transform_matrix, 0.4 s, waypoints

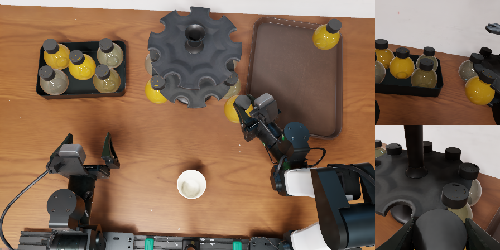R 372 -124 138, 82 54 -17, 56 -83 3, 40. L 243 252 193, 100 1 -8, 2 -99 16, 93. Camera 37 26 905, 33 0 -94, 3 -100 2
right matrix: 0.125 0.556 0.822 0.372 0.115 -0.831 0.544 -0.124 0.985 0.027 -0.168 0.138; gripper: 0.040
left matrix: 0.078 0.021 0.997 0.243 0.162 -0.987 0.008 0.252 0.984 0.161 -0.080 0.193; gripper: 0.093

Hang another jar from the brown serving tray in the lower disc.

right matrix: 0.161 0.571 0.805 0.357 0.106 -0.821 0.561 -0.088 0.981 -0.004 -0.193 0.118; gripper: 0.034
left matrix: 0.077 0.021 0.997 0.243 0.161 -0.987 0.008 0.252 0.984 0.160 -0.080 0.193
